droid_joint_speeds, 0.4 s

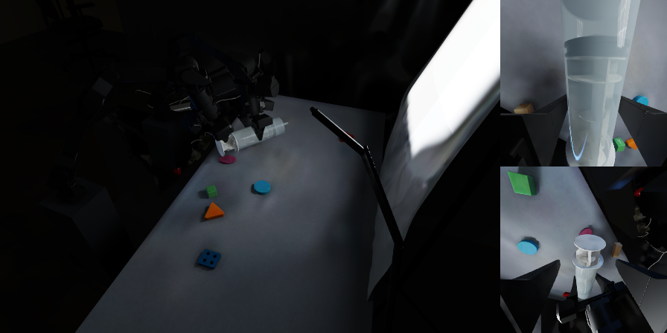R joints 36 126 121 -69 -10 164, 379 65 148, 13 32 -94, -81 58 9, 86. L joints -6 122 102 -58 4 -58, 456 187 79, 20 -9 -98, 76 -61 21, 63. Camera 778 -620 698, -29 69 -67, 92 39 0

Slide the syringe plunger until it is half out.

[0.02, 0.06, 0.06, 0.00, 0.02, 0.09, 0.00, -0.04, -0.03, -0.06, 0.05, -0.01, -0.05, 0.74]
